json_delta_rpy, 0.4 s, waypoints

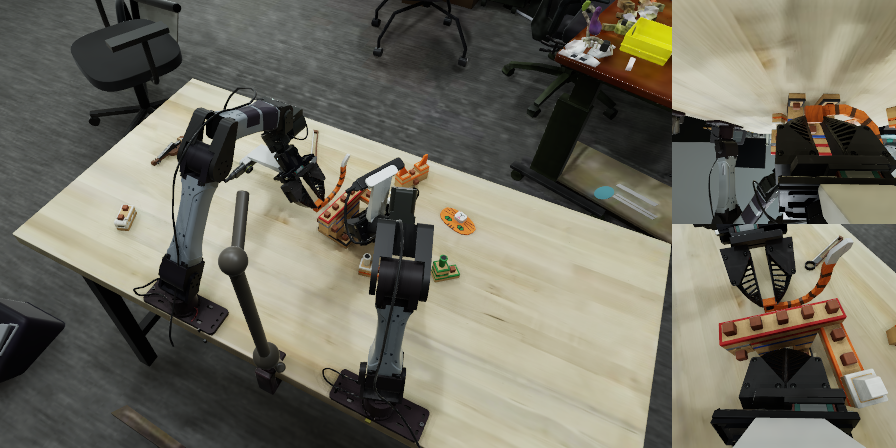R 370 3 67, 35 77 -54, 91 -41 -1, 0. L 385 117 60, -12 -63 -77, 98 -19 0, 25. Camera -382 -345 1064, 56 29 -78, 47 -88 0

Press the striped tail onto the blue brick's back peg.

{"right": {"position": {"x": -0.3, "y": 0.0, "z": -0.1}}, "left": {"position": {"x": 2.6, "y": -22.7, "z": 5.2}, "rotation": {"roll": -4.2, "pitch": 0.6, "yaw": 1.8}, "grip": 0.00}}
